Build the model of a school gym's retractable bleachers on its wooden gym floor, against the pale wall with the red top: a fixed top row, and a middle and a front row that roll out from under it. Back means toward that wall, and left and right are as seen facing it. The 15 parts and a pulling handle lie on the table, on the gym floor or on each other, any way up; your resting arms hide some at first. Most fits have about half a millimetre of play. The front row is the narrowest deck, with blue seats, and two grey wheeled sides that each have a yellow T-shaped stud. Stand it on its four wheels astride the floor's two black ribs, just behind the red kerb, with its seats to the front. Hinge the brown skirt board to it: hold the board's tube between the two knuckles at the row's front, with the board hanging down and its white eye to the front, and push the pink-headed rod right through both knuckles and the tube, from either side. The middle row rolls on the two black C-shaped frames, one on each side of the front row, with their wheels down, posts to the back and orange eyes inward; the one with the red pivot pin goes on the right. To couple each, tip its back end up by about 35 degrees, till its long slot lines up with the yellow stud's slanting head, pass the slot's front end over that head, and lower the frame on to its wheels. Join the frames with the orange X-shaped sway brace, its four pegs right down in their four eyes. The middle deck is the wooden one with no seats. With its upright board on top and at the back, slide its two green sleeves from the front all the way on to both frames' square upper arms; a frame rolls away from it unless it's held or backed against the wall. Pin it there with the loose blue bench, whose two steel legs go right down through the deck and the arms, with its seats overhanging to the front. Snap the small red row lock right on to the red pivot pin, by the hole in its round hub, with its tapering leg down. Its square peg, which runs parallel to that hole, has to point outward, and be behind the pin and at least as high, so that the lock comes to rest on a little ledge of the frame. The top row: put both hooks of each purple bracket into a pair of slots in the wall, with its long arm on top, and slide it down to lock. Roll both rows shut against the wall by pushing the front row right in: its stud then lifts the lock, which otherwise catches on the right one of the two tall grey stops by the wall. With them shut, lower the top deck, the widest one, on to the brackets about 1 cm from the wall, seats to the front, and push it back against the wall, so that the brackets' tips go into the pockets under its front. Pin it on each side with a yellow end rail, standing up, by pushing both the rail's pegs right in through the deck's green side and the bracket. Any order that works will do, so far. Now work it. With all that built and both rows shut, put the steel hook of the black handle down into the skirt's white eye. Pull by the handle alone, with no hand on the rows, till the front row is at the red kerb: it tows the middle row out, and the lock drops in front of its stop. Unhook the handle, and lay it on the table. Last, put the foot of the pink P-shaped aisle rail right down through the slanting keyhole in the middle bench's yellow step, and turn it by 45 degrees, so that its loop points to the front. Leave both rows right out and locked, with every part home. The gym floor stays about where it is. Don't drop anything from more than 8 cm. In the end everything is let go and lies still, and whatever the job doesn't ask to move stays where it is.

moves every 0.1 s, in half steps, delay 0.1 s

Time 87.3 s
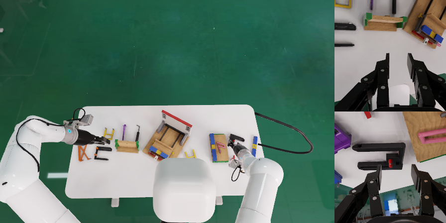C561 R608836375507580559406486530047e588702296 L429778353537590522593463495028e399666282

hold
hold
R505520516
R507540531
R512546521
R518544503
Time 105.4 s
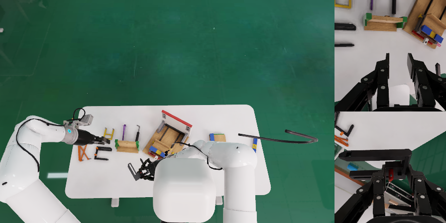C561 R469805320437578498554542427033e560680303 L429778353537590522593463495028e399666282

R514496524528474493490
R514498527528474493490
R513500530529474494490e505492497
R512502532529474494490e506496499
R513502534528476493490
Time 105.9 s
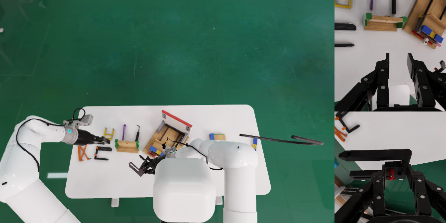C561 R472805326442581503572553455033e559677302 L429778353537590522593463495028e399666282

R513500537530476491490
R509500539531476493490
R509502539531476493490
R512504539530476491490
R513504541528476493490
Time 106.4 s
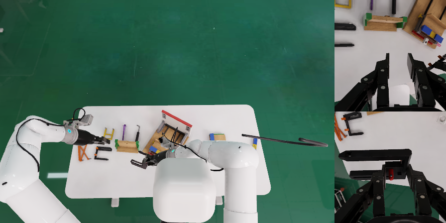C561 R476806336446583514583555488033e559676302 L429778353537590522593463495028e399666282

R511504542528476493490
R511504545530478491490
R511502545530478491490
R511502542530478491490
R512502544531478493490
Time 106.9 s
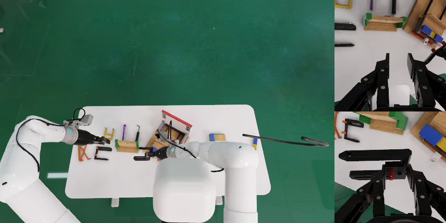C561 R478807348449582525586547522033e560678302 L429778353537590522593463495028e399666282

R513502541528478493490
R516502539528478493490
R516500542530476491490
R517502541528478493490
R519502535528478493490
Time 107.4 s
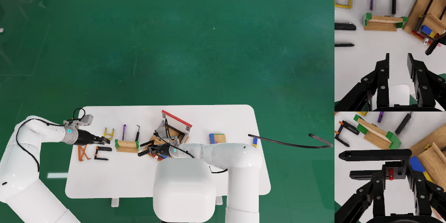C561 R481807358448578535580530552033e565682302 L429778353537590522593463495028e399666282

R522500533528478493490
R522500529527478491490
R525500530527478491490
R524500521526476494490
R531502517526476494490
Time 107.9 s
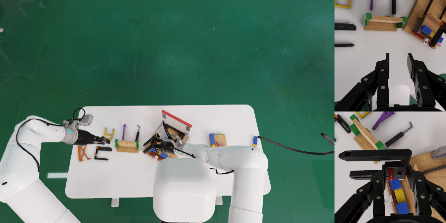C561 R485806365445572542566507575033e574688301 L429778353537590522593463495028e399666282

R539504511525478492490
R540504509525478492490
R541502499525476492490
R549506492523476491490
R557508482521474492490
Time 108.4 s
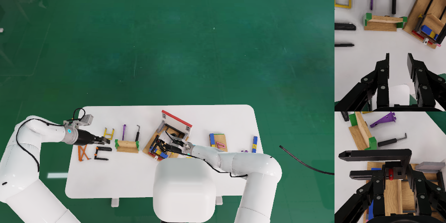C561 R492805366440566545545481588033e589699294 L429778353537590522593463495028e399666282

R566510477521474492490
R582520465519480493490
R584524454515482494490
R581524449511486496490
R580520450510488497490e554552414
